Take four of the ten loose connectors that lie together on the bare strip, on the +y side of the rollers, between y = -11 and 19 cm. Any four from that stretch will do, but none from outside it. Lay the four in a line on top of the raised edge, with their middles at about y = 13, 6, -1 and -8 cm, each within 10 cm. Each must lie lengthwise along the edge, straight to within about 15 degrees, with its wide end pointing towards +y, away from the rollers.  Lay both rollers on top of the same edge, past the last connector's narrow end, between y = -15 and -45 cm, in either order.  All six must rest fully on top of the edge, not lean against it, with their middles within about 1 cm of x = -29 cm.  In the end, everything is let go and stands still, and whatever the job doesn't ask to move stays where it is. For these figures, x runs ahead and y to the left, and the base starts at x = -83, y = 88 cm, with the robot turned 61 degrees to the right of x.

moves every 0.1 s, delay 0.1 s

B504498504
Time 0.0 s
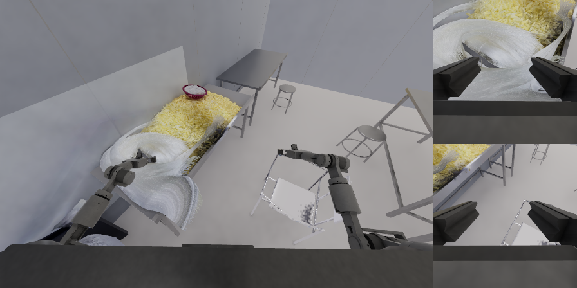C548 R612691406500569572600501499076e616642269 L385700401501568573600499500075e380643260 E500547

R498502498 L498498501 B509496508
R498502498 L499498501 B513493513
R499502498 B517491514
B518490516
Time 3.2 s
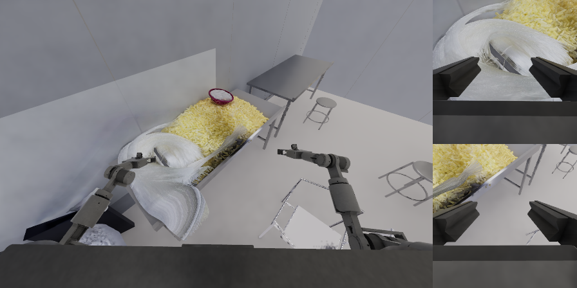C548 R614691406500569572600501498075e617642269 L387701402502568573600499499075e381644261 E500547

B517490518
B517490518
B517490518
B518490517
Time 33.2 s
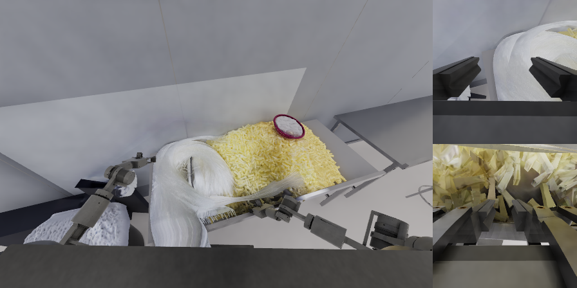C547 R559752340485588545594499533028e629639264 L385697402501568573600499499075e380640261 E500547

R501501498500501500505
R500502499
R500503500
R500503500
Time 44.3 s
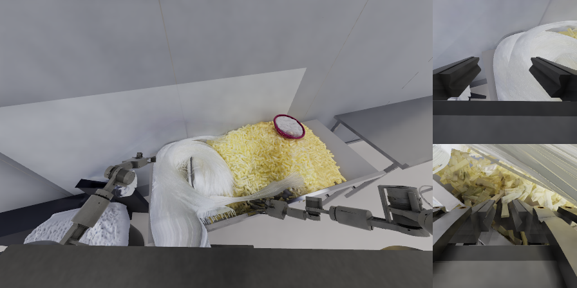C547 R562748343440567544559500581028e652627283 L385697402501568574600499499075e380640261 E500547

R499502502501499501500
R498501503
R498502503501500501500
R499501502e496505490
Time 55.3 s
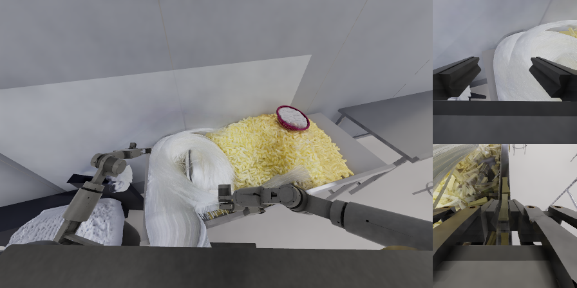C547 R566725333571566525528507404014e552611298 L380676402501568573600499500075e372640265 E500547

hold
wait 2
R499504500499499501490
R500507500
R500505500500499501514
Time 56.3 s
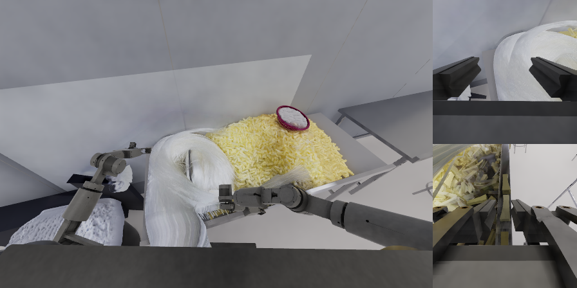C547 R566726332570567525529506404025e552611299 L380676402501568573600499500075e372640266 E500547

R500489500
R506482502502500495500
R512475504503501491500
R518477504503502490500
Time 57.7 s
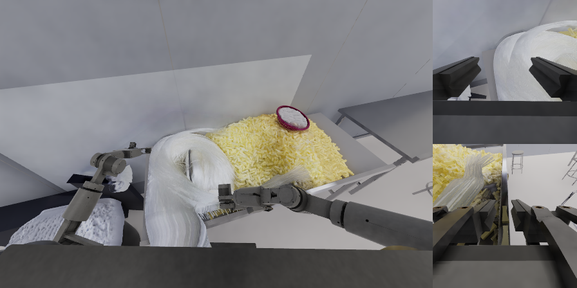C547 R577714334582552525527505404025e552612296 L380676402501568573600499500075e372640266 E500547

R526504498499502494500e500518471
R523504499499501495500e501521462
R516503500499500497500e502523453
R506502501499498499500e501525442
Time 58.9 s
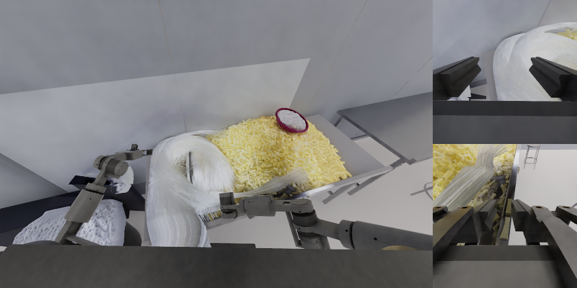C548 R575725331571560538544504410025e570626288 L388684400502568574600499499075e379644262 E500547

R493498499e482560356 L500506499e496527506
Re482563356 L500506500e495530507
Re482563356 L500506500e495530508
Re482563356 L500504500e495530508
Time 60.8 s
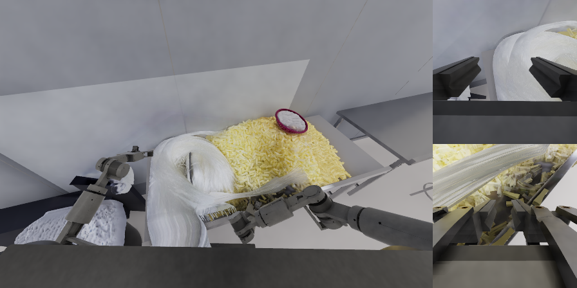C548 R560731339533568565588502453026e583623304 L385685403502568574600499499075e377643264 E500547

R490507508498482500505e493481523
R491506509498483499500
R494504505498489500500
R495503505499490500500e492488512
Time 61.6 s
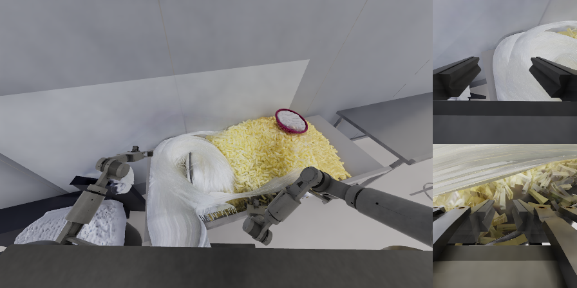C548 R555735343508572569599501488029e582614316 L385685403502568574600499499075e377643264 E500547

R494502504499492500500e492490507
R494501505499492500500
R495502504498493499500
R496501503498494500500
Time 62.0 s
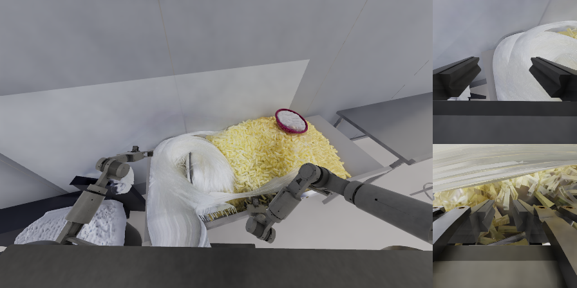C548 R552736344501573568600500499029e581611318 L385685403502568574600499499075e377643264 E500547

R496501503499494500500
R497501503499495499500e497494505
R497501503498496500500e496492505
R496501503498496500500
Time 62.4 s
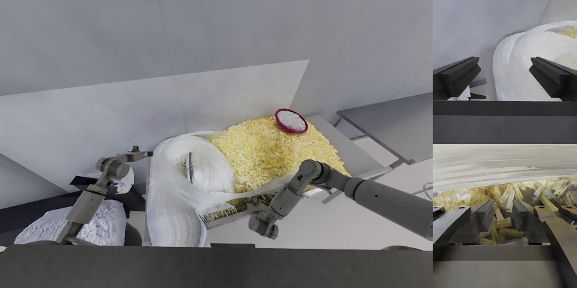C548 R551736346496575566600500507029e581609320 L385685403502568574600499499075e377643264 E500547

R497501502499496499500
R497501502499496500500
R497501502498496500500
R498501502499496499500
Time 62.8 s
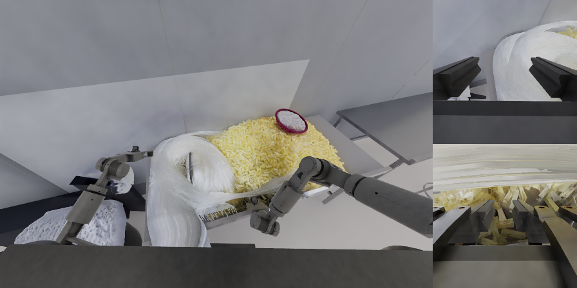C548 R550737346493576564599500512029e581607322 L385685403502568574600499499075e377643264 E500547

R498500502499497500500
R499501501
R499502501
R500503500
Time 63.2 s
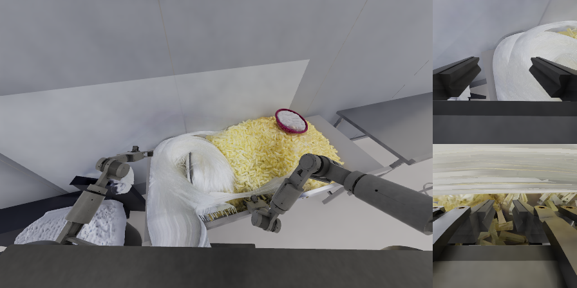C548 R550737348491577563599500515029e580605323 L385685403502568574600499499075e377643264 E500547

R500504500
R500503499
hold
hold
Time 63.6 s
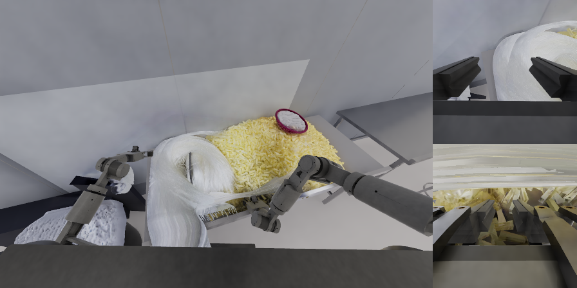C548 R550739347491577563599500515029e579606322 L385685403502568574600499499075e377643264 E500547

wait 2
R498500501501498499500
R497500501502495499500
R497500501502494499500
R496500502502495499500
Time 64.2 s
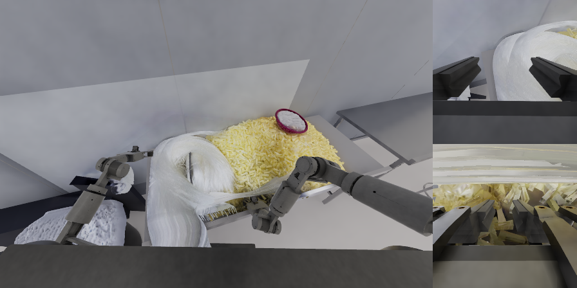C548 R549739347489576564598498519029e576606321 L385685403502568574600499499075e377643264 E500547

R496501502502496500500
R496501501502495499500
R496501501502495499500
R497501501502495500500
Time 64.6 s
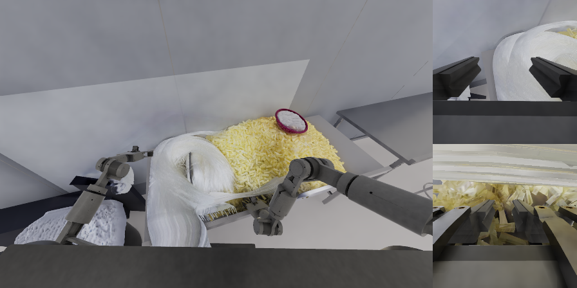C548 R548740348485574565596497526029e569605318 L385685403502568574600499499075e377643264 E500547

R497501500502496499500
R498502500
R499503500
R500503499
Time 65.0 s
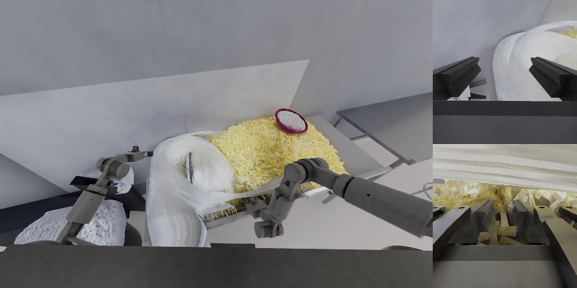C548 R547740349483573566595496530029e565605315 L385685403502568574600499499075e377643264 E500547

R500502500
hold
hold
hold
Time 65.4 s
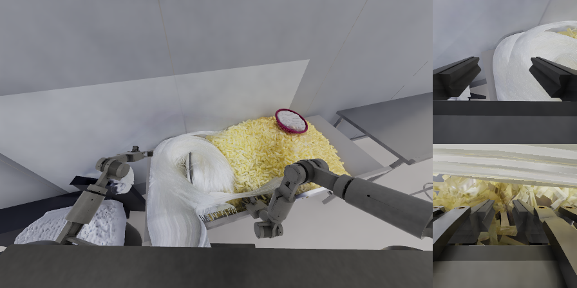C548 R547741349483573566595496530029e565606315 L385685403502568574600499499075e377643264 E500547

hold
R500499500500500501496
R500498499
R501500500
R500502500
R500503500
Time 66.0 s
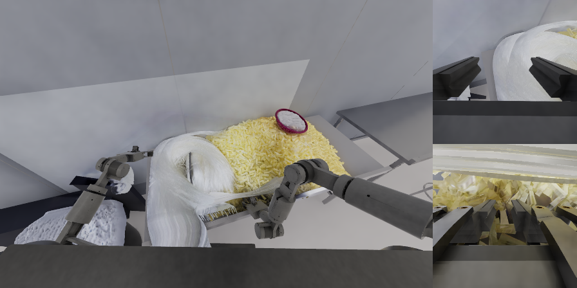C548 R547741349483573566596496529026e565606315 L385685403502568574600499499075e377643264 E500547

R500503500
R500503500
R500503500
R500502500
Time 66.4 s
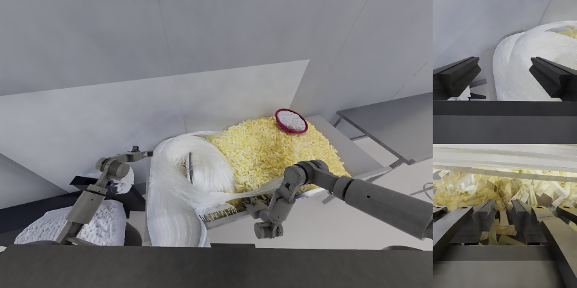C548 R547742349483573566596496529026e565607314 L385685403502568574600499499075e377643264 E500547

R500502500
R499503500
R500502499
R500502499
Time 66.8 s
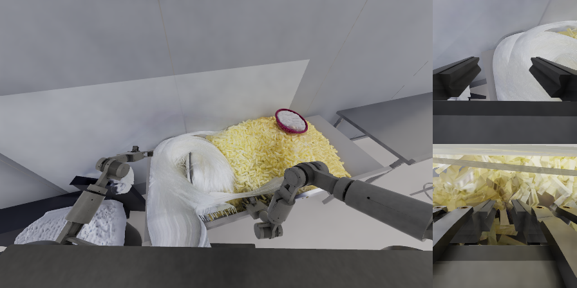C548 R547743348483573566596496529026e565608313 L385685403502568574600499499075e377643264 E500547

R500503500
R500503500
R500501500499500500481
R500500500499500500481
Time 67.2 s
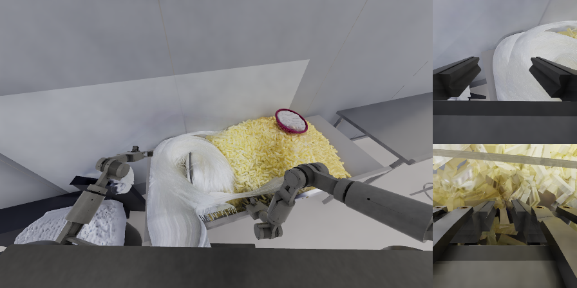C548 R547745348483573566595496529018e565609313 L385685403502568574600499499075e377643264 E500547

R500499501500500500488
R500499500500500500495
R499500500500500500495
R499500500500500500495
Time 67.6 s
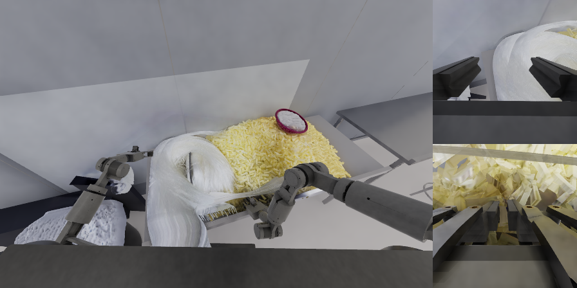C548 R547745348483573566595496530012e565608313 L385685403502568574600499499075e377643264 E500547

hold
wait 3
R500495500
R500490500
R508486500501508501490
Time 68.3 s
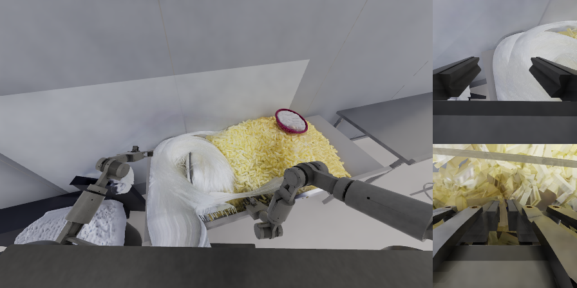C548 R547743348483574565595496530012e565607314 L385685403502568574600499499075e377643264 E500547

R516485499501516502490
R516489497500514501490e518500511
R514493498500510500490e522503511
R513494499500510501490
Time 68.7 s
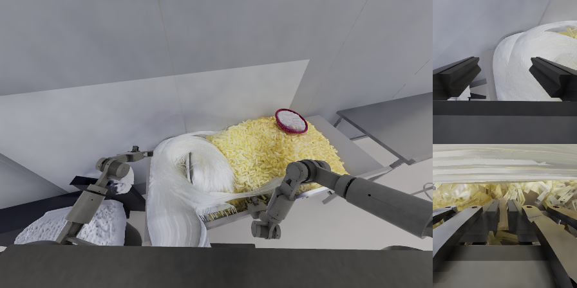C548 R552738347493573568599497513012e568606317 L385685403502568574600499499075e377643264 E500547

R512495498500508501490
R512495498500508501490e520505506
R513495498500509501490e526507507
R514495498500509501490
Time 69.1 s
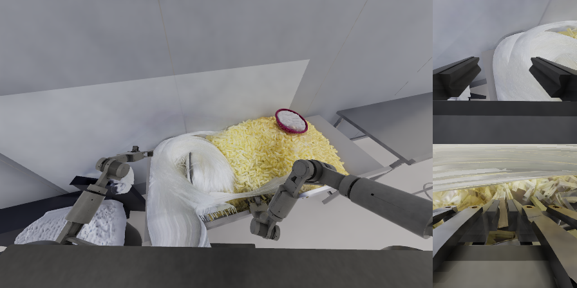C548 R558736346502573569600499498012e575607319 L385685403502568574600499499075e377643264 E500547

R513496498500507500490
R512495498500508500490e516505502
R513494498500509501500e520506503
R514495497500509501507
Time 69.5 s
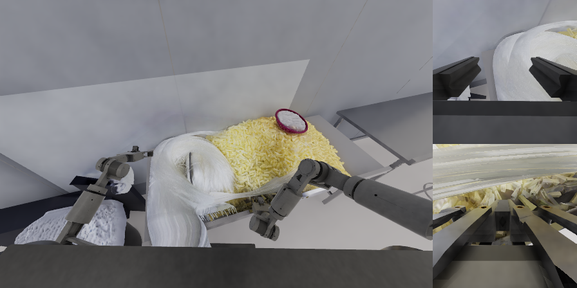C548 R562734345509573568599499488000e580609320 L385685403502568574600499499075e377643264 E500547

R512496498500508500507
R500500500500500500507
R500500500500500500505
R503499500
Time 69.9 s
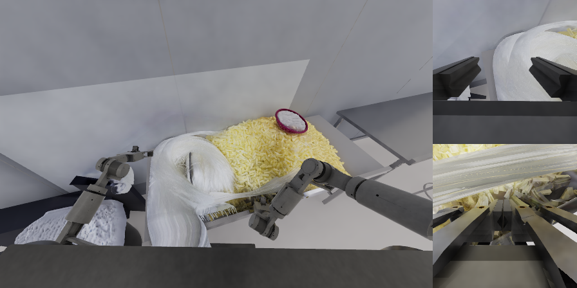C548 R565732345513573567598500482002e583609321 L385685403502568574600499499075e377643264 E500547

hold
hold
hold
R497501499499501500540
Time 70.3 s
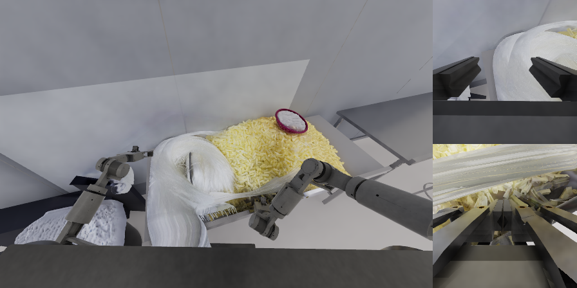C548 R565732345513573567598500481002e583609321 L385685403502568574600499499075e377643264 E500547

R495501499499502500540
R494501499499501500534
R496501499499501501514e508504499
R497502500e510505499
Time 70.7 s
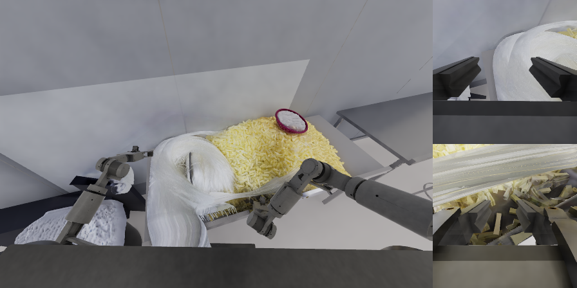C548 R563733344514574566598500479044e583610320 L385685403502568574600499499075e377643264 E500547

R497503499499501500500
R497502499
R497502500499501500500
R497502500
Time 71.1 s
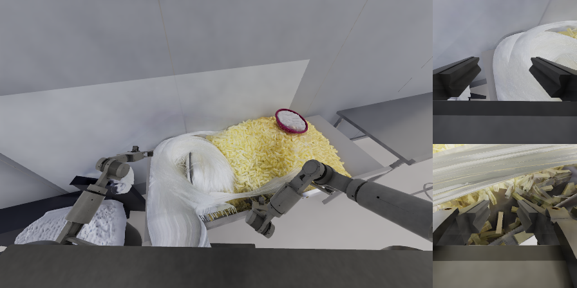C548 R563734345516574565597499477044e584611320 L385685403502568574600499499075e377643264 E500547

R497502499
R497502499499501501500
R498502499
R498501500
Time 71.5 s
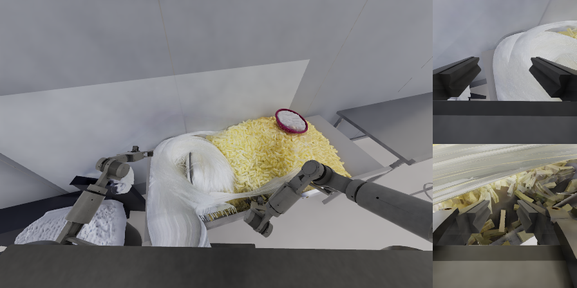C548 R562735344516575564597500476044e583611319 L385685403502568574600499499075e377643264 E500547

R498502500
R498502500499501500500
R499502499
R499503500e503504497
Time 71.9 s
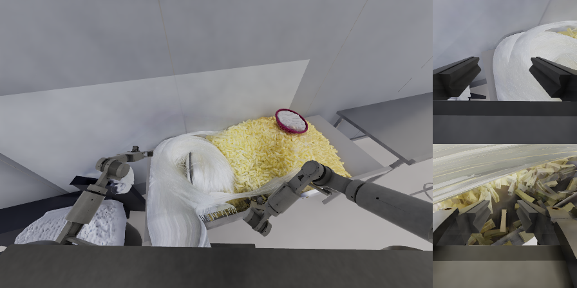C548 R561735345517576563597500475044e583611319 L385685403502568574600499499075e377643264 E500547

R500503500e503505496
hold
hold
hold
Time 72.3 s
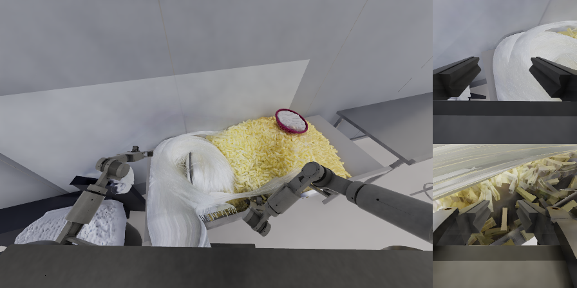C548 R561736344517576563597500475044e584612319 L385685403502568574600499499075e377643264 E500547

hold
R500502500498501500483
R500503500496501501483
R501503500496501501487
R501503501496502501500
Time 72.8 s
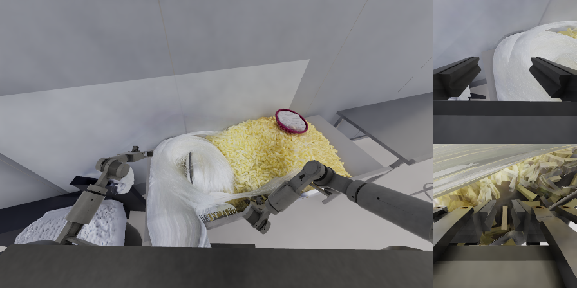C548 R561737344516579560597500474024e585611320 L385685403502568574600499499075e377643264 E500547

R501503500495502501500
R501503500495501501500
R501503500495501502500
R501503500495502502500
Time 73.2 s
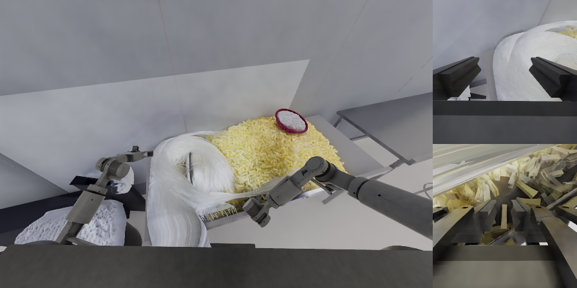C548 R561739344516583554596500472024e587609322 L385685403502568574600499499075e377643264 E500547

R501503501495502501500
R500503500495502501500
R500503500e508502500
R500503500e506505497
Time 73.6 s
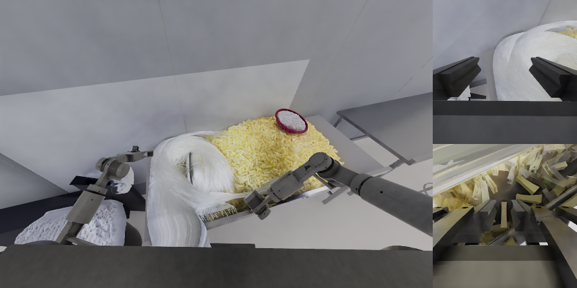C548 R561740344515587548595500470024e590607325 L385685403502568574600499499075e377643264 E500547

R500503500
R500502500
R500503500
R500503500
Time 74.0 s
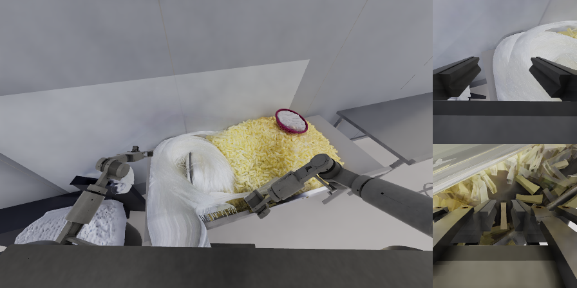C548 R562741344516587547595499469024e592608324 L385685403502568574600499499075e377643264 E500547

R500503499
R500503499
R500502500
R500503500
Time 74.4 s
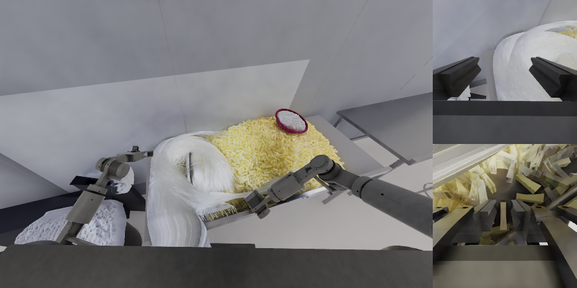C548 R562742345516587547595500469024e592609323 L385685403502568574600499499075e377643264 E500547

R500503500
R500502500
R500502500
R500503499
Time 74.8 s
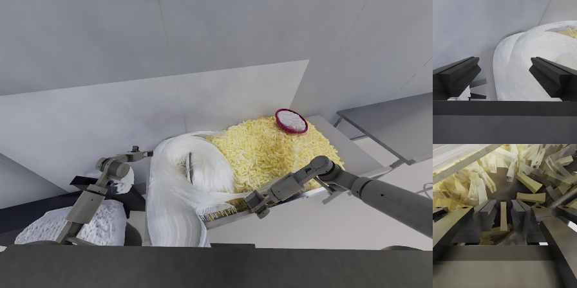C548 R562743345516587547595500469024e591609323 L385685403502568574600499499075e377643264 E500547

R500504499
R500503500
R500501500500499500481
R500500500500499500481
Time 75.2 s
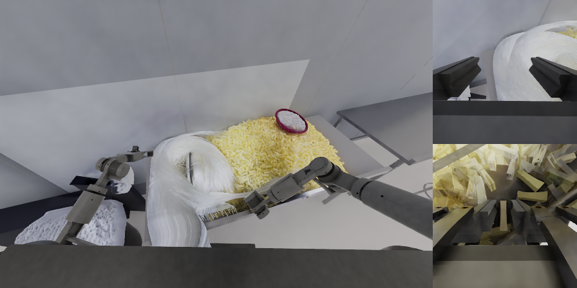C548 R561744345516587547595500469019e591610322 L385685403502568574600499499075e377643264 E500547

R500499500500500500487
hold
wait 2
R500495500
R500490500
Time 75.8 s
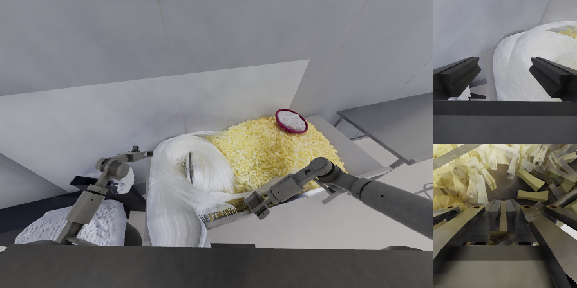C548 R561744344515587547595500470008e591610322 L385685403502568574600499499075e377643264 E500547

R504482500507496499500
R510476501513492498500
R516474501512494498500
R520475498509499498500
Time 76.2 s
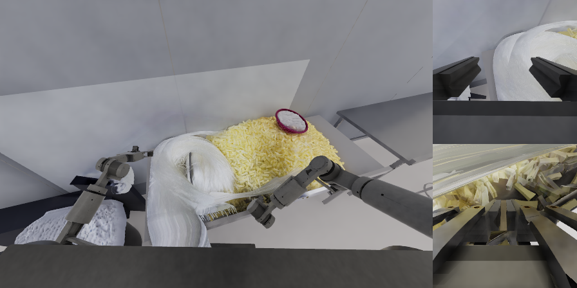C548 R565735344513579559597501477008e592609323 L385685403502568574600499499075e377643264 E500547

R524479498505506499500
R525484498502511500500
R520490499500511501500
R515495500498511501500
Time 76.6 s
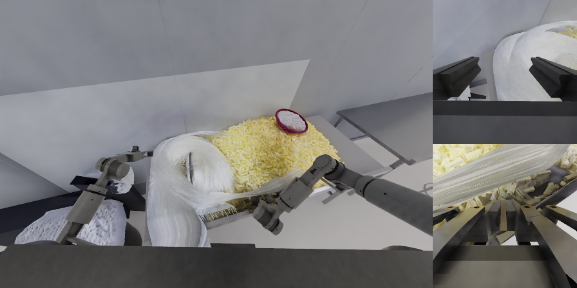C548 R574729343520576562594502467008e596609324 L385685403502568574600499499075e377643264 E500547

R514496500497512501500
R509497499499507501500e516503499
R510498500499508501500e519505497
R515500498497512502500
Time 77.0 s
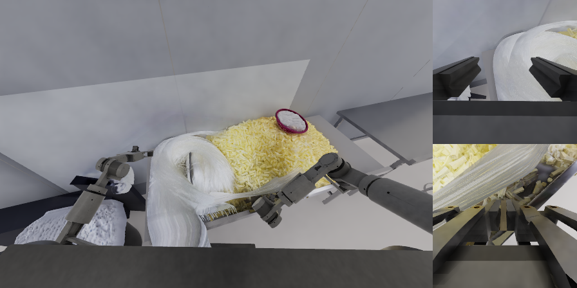C548 R579727342528579555588502452008e601608325 L385685403502568574600499499075e377643264 E500547

R514500500497512502500
R513500500498511501500
R514501500498512501500
R514502500498512502500e519505495
